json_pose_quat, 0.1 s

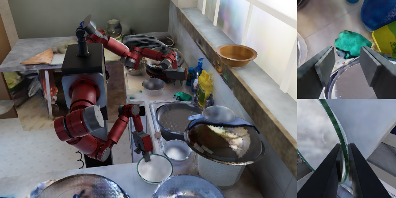R 281 -266 68, 18 -42 -89, -29 84 -46, 7. L 604 390 125, 26 22 -94, 85 -51 12, 40. Camera 153 -1248 1134, 11 82 -56, 99 -14 0
{"right": {"position": [0.281, -0.266, 0.068], "rotation": [0.053, -0.164, 0.958, -0.230], "gripper": 0.007}, "left": {"position": [0.604, 0.390, 0.125], "rotation": [0.029, -0.853, -0.492, -0.172], "gripper": 0.040}}

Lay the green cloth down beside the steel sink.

{"right": {"position": [0.280, -0.267, 0.066], "rotation": [0.051, -0.164, 0.958, -0.231], "gripper": 0.000}}
